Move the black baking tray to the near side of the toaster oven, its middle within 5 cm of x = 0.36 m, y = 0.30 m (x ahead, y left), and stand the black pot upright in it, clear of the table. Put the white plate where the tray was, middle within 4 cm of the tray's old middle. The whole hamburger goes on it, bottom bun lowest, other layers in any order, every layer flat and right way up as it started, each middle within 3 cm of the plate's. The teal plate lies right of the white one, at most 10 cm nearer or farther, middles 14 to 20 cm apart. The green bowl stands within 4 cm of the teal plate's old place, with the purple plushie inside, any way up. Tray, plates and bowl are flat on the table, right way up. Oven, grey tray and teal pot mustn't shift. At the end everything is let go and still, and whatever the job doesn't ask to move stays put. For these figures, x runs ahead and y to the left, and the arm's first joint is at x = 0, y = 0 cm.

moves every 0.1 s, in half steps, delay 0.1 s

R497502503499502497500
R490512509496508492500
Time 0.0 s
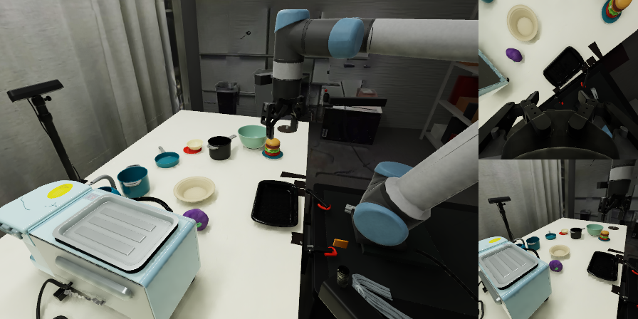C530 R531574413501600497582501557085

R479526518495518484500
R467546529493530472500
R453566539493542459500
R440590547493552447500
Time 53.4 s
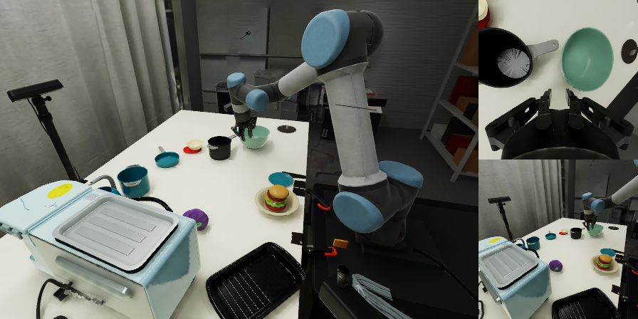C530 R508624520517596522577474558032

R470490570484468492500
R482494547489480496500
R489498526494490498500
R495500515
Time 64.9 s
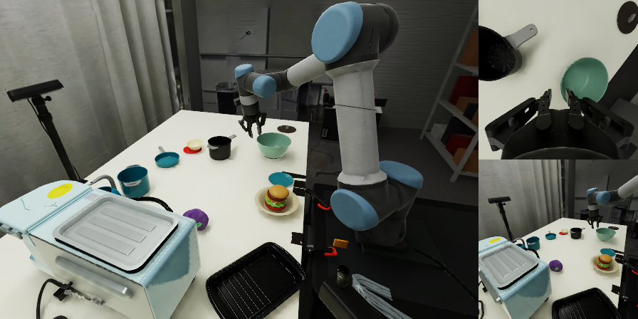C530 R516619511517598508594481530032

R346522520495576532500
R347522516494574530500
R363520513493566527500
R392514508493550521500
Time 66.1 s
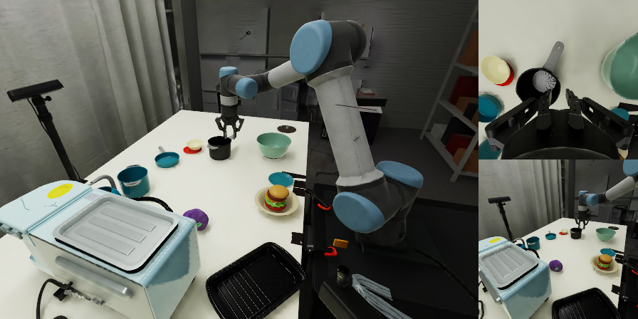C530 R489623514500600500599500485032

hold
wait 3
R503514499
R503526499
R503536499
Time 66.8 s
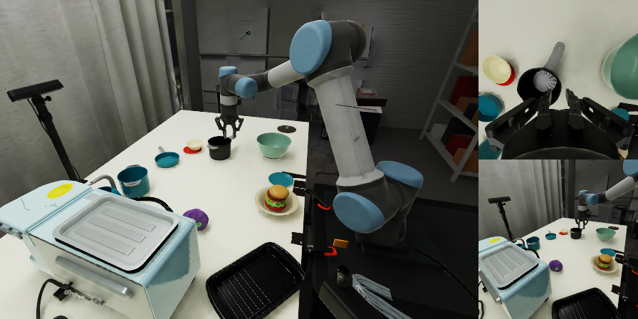C530 R489623514500600500599500485032

R503534499
R503538499
R503542499
R503540499
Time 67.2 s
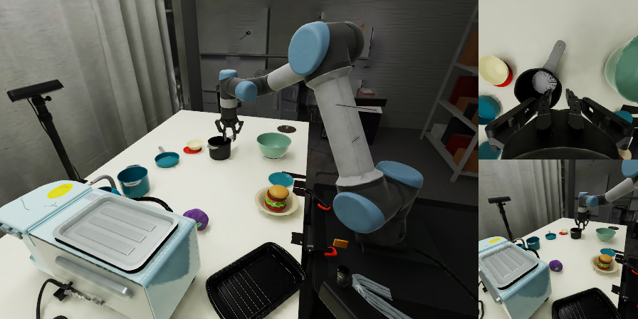C530 R489627514500600500599500485032

R503544499
R503546499
R503542497
R503534497
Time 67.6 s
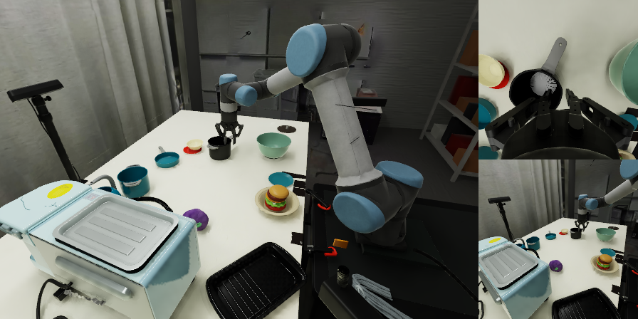C530 R489631514500600500599500485032

R503526497
R503518497498500499468
R503514497498500499468
R503510497500500500468
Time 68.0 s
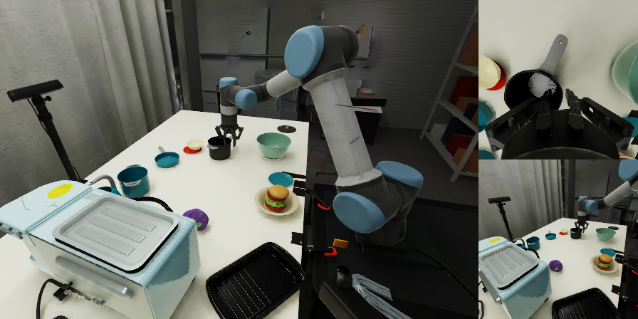C530 R489634514500600500599500485032

R503508499
R503508499500500500479
R503508497498500499490
R506492496498500499490
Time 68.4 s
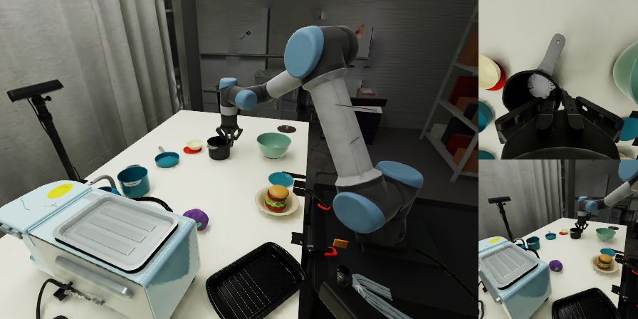C530 R488635514500600500599500486010

R504478495498500499490
R505452485
R506428477
R506404462
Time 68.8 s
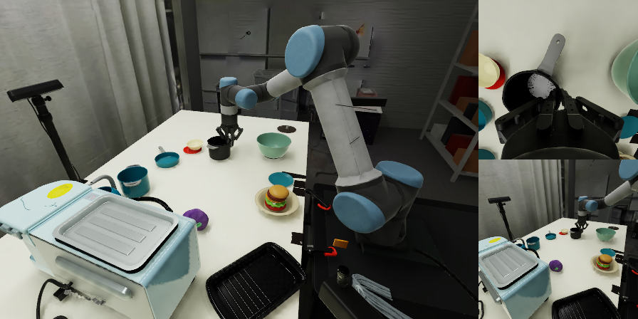C530 R489633513500600499599500486010

R509386448
R506406456
R505432466
R503460478
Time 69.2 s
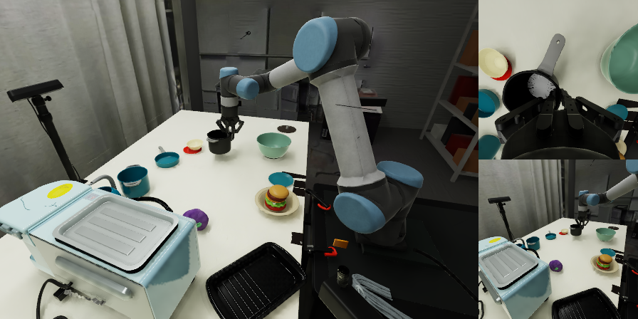C530 R490621508500600499599500486010

R502478488
R501486492
R499492496
R501496498
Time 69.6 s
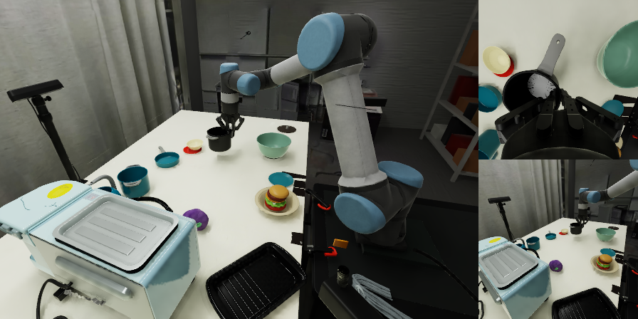C530 R490618507500600500599500486010

hold
hold
hold
R499504502
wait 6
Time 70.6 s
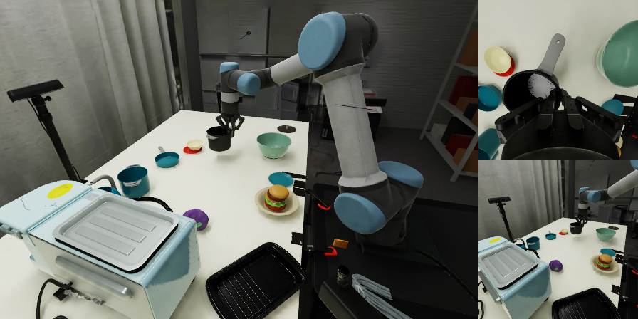C530 R490618506500600500599500486010

hold
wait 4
R494496485500496500490
R478494446500480500490
R456488382500458500490
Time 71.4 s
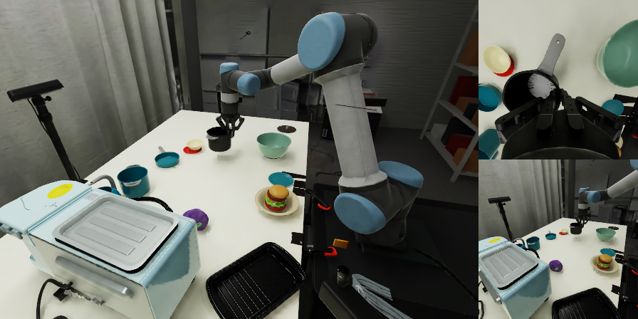C530 R490618506500600499599500486010

R436482303500432500490
R424476223502404501490
R441480263502418501490
R450480211502400501490
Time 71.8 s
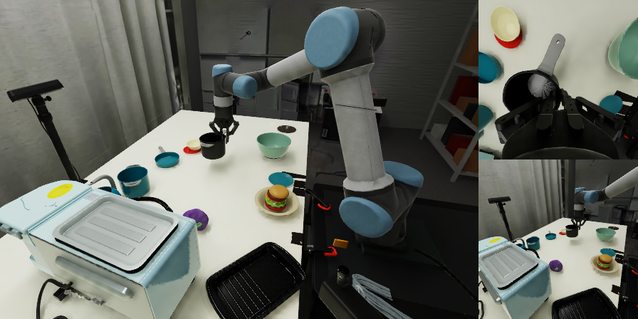C530 R483617486500600499599500511010

R470484283502426501490
R485484227500406500490
R495488289500428500490
R516490227500402500490
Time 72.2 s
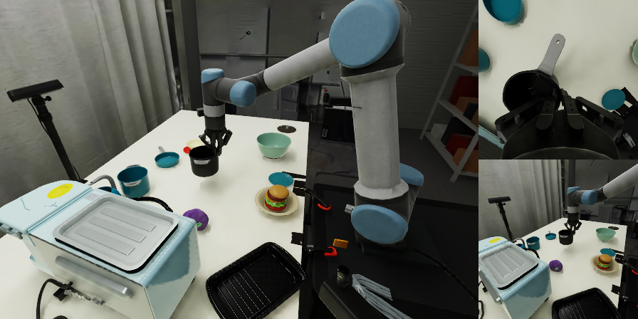C530 R478615452501600500587500550010

R518492289500424500490
R545496230500400500490
R540496294502424501490
R571500245501402503490
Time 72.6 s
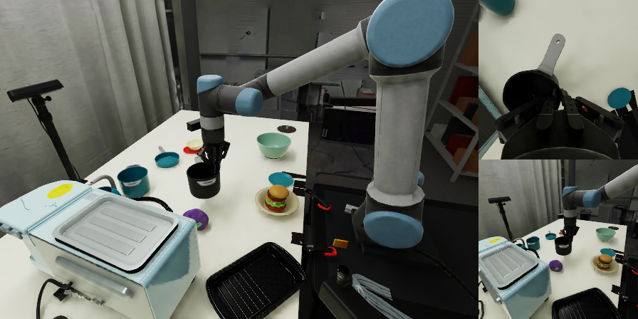C530 R481615423501600500563500577010

R561500307501424503490
R592506271499406502490
R621510254500392500490
R605510301500412500490
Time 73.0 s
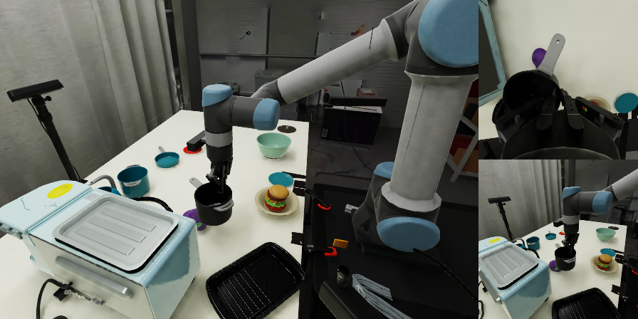C530 R488615400500600500536500593010

R624514301500406500490
R628516320500410500490
R627516342500416500490
R607514376499432502490
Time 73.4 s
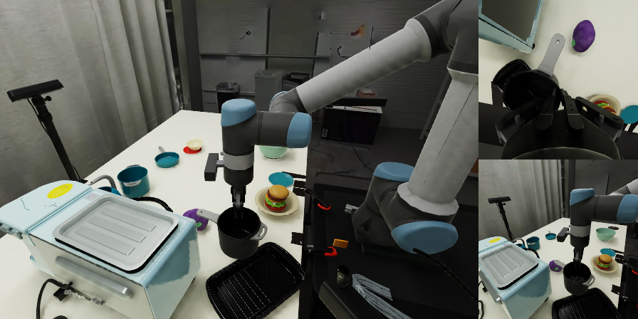C530 R504617373501600500493500600010

R574508417499454502490
R546504452499474502490
R525502475500486500490
R513500487500494500490
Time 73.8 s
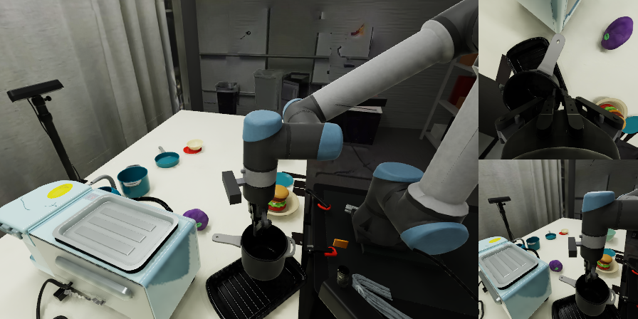C530 R512618363500600500474500597010

R506498494
R505498497
R503498497
hold
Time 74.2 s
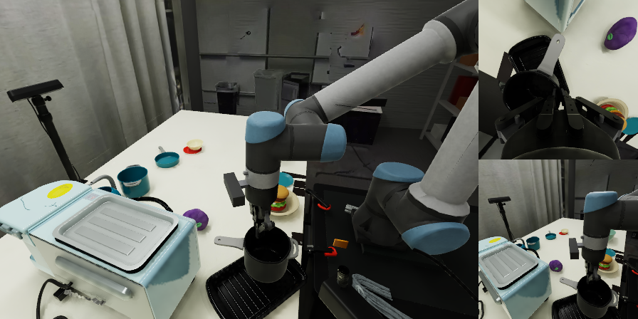C530 R513618362500600500473500596010

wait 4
R499512502
R499524502
R500528500
R498536499
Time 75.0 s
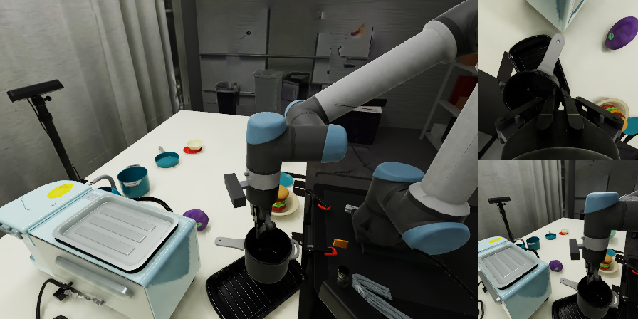C530 R513619362500600500473500596010

R498542499
R498538499
R498540499
R500542500
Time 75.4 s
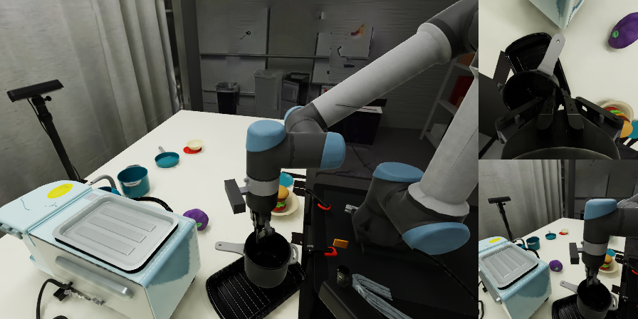C530 R513624362500600500473500596010

R500538500
R501540498
R501544498
R499538497
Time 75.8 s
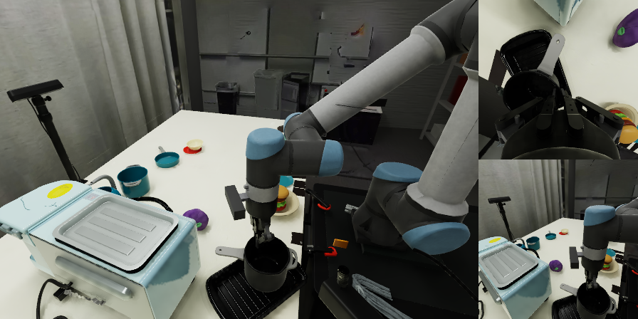C530 R513628362500600500473500596010

R498532499
R498524499
R500516500500500500522
R500512500500500500522
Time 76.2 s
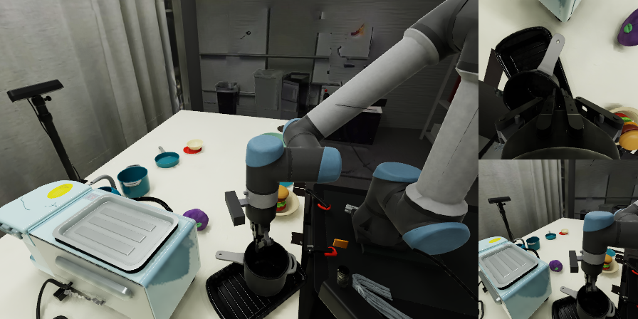C530 R513632362500600500473500596010

R500508500500500500522
R500506500500500500522
R500488500500500500516
R500472500
